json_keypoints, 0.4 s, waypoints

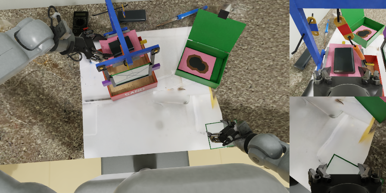R 228 -309 9, 35 23 -91, 55 -84 0, 82. L 530 107 226, 23 -64 -73, -94 -34 0, 73. Camera 129 1 1044, 24 -2 -97, -7 -100 0
{"right": {"points": [186.6, -336.1, 117.7, 200.5, -266.1, 8.6, 256.1, -351.5, 8.5]}, "left": {"points": [502.2, 183.5, 313.8, 486.3, 91.2, 225.6, 573.7, 122.4, 226.0]}}

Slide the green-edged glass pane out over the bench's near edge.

{"right": {"points": [160.3, -370.2, 116.1, 179.4, -302.2, 6.6, 227.2, -391.5, 6.4]}, "left": {"points": [502.4, 183.5, 313.8, 486.2, 91.1, 225.7, 573.9, 122.3, 225.9]}}
